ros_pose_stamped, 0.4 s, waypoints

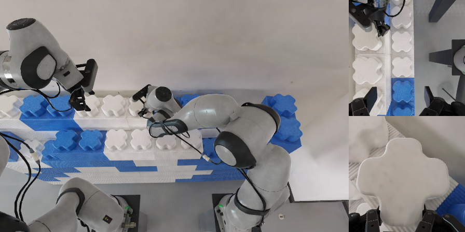R 512 160 1073, 33 33 -88, 71 -70 0, 57. L 369 342 1369, 0 -14 -99, -100 1 0, 78. Camera -80 21 2019, 50 -3 -86, -2 -100 2
right_pose: {position: {x: 0.5116, y: 0.1598, z: 1.0728}, orientation: {x: -0.895, y: -0.374, z: -0.224, w: 0.092}}
right_gripper: {position: 0.0567}
left_pose: {position: {x: 0.3691, y: 0.3416, z: 1.3691}, orientation: {x: 0.703, y: -0.707, z: 0.051, w: 0.049}}
left_gripper: {position: 0.0782}

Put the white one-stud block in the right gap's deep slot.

right_pose: {position: {x: 0.5108, y: 0.1597, z: 1.2097}, orientation: {x: -0.895, y: -0.375, z: -0.221, w: 0.093}}
right_gripper: {position: 0.0165}
left_pose: {position: {x: 0.3691, y: 0.3416, z: 1.3691}, orientation: {x: 0.704, y: -0.707, z: 0.051, w: 0.049}}
left_gripper: {position: 0.0783}
